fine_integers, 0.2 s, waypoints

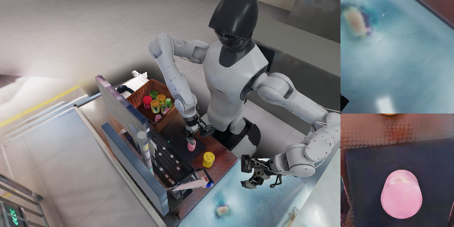R 330 75 157, 6 51 -86, 99 -13 0, 79. L 369 371 253, 33 -47 -82, -82 -57 0, 91. Camera 838 386 1092, -44 -46 -77, -72 69 -1
33008,7481,15665,-20493,-18000,-5634,7895,36930,37106,25291,24449,-12707,7706,9107

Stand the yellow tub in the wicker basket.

32707,9788,14898,-20352,-18090,-5561,7968,36929,37197,25259,24443,-12720,7673,9158
